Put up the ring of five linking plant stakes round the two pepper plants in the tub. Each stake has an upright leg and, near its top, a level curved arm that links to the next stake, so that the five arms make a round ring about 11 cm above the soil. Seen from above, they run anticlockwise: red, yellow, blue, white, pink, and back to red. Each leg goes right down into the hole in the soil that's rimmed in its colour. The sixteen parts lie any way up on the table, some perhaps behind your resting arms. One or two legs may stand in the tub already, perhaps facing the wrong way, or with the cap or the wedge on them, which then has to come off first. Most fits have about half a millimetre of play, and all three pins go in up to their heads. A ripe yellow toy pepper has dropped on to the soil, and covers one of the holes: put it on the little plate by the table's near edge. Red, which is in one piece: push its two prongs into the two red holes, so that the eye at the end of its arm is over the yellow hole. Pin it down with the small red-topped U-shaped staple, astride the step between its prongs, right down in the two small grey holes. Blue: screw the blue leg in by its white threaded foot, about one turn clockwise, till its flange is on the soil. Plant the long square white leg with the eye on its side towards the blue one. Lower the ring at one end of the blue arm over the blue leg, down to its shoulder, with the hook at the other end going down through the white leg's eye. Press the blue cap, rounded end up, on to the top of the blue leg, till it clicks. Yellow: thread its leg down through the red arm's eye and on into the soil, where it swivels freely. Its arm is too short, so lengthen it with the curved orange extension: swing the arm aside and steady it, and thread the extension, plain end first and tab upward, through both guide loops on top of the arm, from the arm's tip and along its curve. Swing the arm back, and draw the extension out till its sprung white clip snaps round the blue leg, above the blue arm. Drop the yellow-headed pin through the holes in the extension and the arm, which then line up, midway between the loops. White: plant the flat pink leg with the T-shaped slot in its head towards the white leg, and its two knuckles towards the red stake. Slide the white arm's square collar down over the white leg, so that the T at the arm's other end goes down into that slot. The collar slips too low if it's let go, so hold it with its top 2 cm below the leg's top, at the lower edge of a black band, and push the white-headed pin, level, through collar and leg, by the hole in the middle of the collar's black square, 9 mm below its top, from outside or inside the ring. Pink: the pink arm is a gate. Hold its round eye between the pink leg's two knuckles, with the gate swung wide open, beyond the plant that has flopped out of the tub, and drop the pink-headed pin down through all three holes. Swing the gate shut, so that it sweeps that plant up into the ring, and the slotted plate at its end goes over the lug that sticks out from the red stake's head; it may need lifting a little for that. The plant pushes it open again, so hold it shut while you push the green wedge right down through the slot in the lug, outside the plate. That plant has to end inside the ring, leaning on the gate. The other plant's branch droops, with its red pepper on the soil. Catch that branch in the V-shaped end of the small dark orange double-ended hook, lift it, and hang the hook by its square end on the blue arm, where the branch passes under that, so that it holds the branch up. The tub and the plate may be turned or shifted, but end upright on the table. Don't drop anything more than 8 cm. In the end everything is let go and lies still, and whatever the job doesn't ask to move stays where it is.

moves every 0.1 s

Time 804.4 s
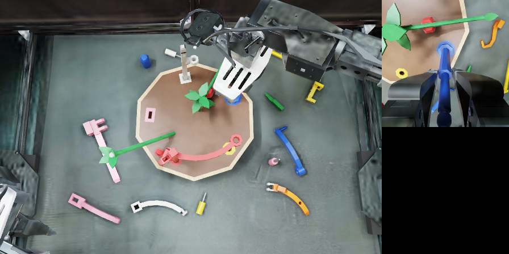C578 R521643298499600500435499424015 L438627224546587481537501593024

R495500504501554501490
R496499504501554501490
R497500505501554500490
R498500504501554500490
R498500505501555500490
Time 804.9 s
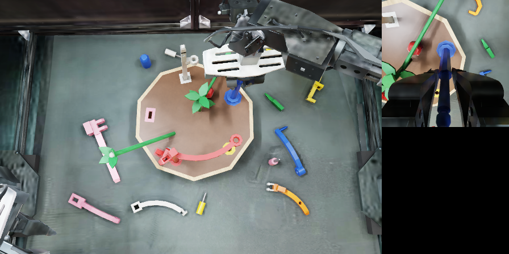C578 R520643298499600500400499501015 L438627224546587481537501593024

R499500504501555501490
R500500505501554500490
R500499504501554500490
R500500503501554500490
R501499503501554500490
